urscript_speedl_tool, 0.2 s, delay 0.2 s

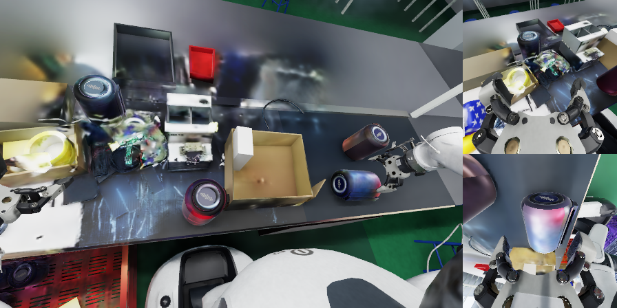R 714 589 275, -2 100 2, 6 2 -100, 120. L -269 490 168, 24 29 93, 97 0 -25, 120. Camera 711, 24 87 44, 96 -27 0

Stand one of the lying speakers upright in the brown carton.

speedl(in_tool([0.001, 0.002, 0.000, -0.02, 0.00, 0.00]), a=5) # right
rq_move(0) # right
speedl(in_tool([0.000, 0.000, 0.000, 0.00, 0.00, 0.00]), a=5) # left
rq_move(0) # left
